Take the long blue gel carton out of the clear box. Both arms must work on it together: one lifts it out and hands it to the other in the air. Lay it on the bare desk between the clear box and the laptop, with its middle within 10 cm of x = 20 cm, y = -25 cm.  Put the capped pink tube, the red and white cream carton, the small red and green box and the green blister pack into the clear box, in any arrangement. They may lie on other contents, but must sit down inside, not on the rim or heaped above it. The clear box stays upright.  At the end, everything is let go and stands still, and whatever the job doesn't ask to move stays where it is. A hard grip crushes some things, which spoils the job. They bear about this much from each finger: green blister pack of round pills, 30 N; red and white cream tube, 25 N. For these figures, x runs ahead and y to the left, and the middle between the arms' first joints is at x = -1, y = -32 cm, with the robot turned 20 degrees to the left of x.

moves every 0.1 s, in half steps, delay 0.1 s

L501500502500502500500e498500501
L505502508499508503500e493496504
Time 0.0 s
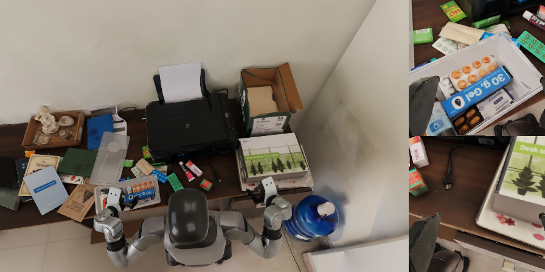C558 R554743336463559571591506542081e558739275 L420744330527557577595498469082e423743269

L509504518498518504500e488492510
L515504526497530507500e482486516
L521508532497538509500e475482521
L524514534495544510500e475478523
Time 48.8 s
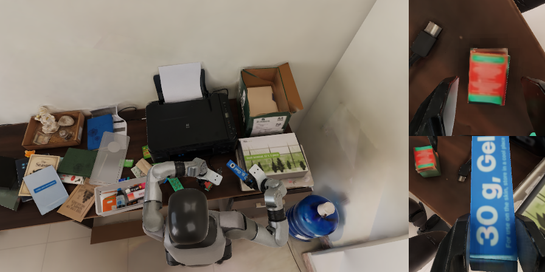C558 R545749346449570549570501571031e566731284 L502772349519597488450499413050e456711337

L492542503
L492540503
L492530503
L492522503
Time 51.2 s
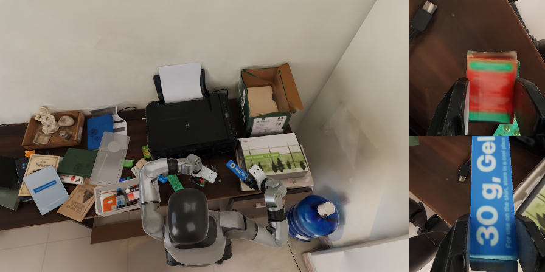C558 R545749346449570549570501571031e566731284 L495762349516598489451499413031e450703336

L507490500
L506494501
hold
hold
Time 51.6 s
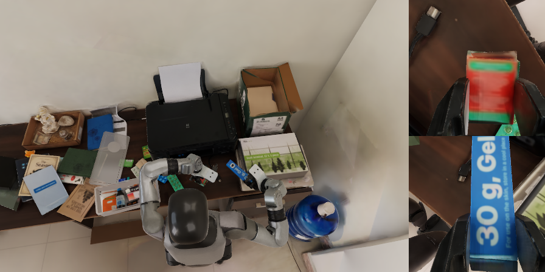C558 R545749346449570549570501571031e566731284 L496761349518598489450500413031e450702336

hold
L493500504501498502500e497498499
L476498511500494504500e489494498
L449498521501488509500e474488493
L417500527501482513500e459482488
L392502524499476517500e448478481
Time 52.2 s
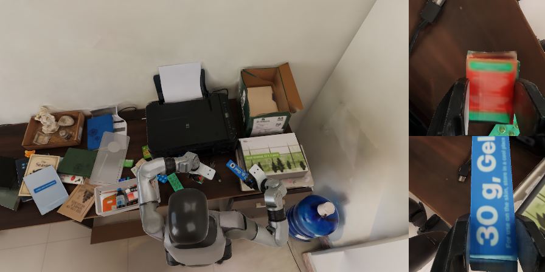C558 R545749346449570549570501571031e566731284 L492759352517598492455500411031e447701335

L373502520496472519500e439478475
L361502509493468519500e433478467
L355500496489464516500e430478457
L353502478487462513500e430480447
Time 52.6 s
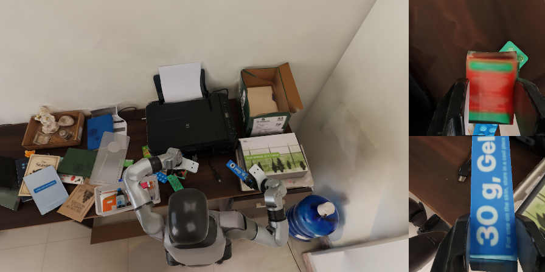C558 R545749346449570549570501571031e566731284 L470757356510599494473497404031e435697330

L363504460481460507500e433486441
L373508443479460504500e437492436
L390512433477460498500e443498434
L409516425478464492500e450504433
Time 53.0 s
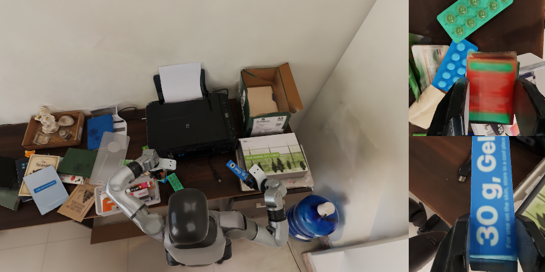C558 R545749346449570549570501571031e566731284 L446756351510599490499490401031e423694319

L431520423479468490500e459508436
L450520425478472488500e468512442
L467520433481476489500e477512453
L479518445484482489500e485510465
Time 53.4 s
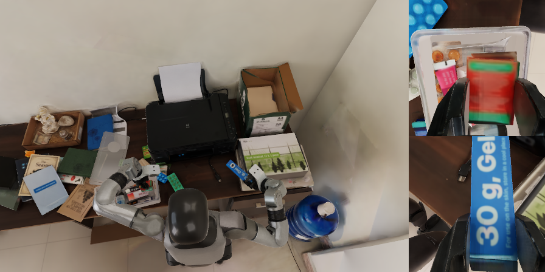C558 R545749346449570549570501571031e566731284 L434757340521597485519481404031e415695307

L488516460487490491500e490506478
L494514473491496497500e497504492
L498510482493498500500
L499510487493500500500
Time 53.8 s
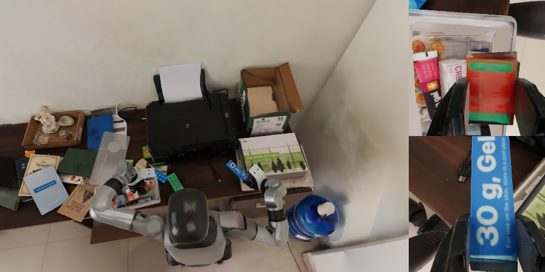C558 R545749346449570549570501571031e566731284 L432757336526595483524477406031e413696303

L497510488491498501500
L497510488494498502500
L496508491
L498506494
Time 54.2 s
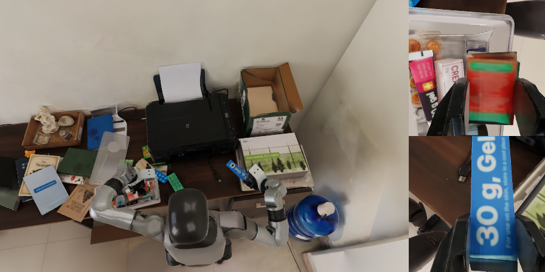C558 R545749346449570549570501571031e566731284 L432758335526595481524475406031e413696303

hold
hold
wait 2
L500512500
L500524500
